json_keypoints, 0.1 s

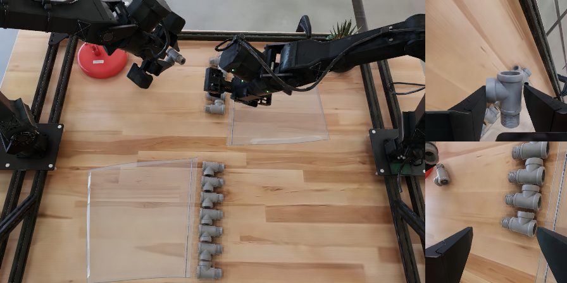R 119 -11 94, 31 50 -81, 8 -86 -50, 62. L 219 117 106, 38 -42 -83, 64 -52 56, 35. Camera -289 18 749, 39 -1 -92, 1 -100 1
{"right": {"points": [81.9, -71.2, 191.2, 115.6, 24.1, 114.5, 122.3, -46.8, 73.5]}, "left": {"points": [174.2, 167.8, 204.7, 237.0, 102.8, 121.1, 201.8, 131.7, 90.3]}}

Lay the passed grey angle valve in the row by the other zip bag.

{"right": {"points": [81.9, -109.0, 184.5, 108.1, 9.0, 142.9, 126.5, -49.9, 80.3]}, "left": {"points": [147.9, 182.3, 196.3, 201.0, 96.9, 130.1, 187.3, 101.4, 116.3]}}
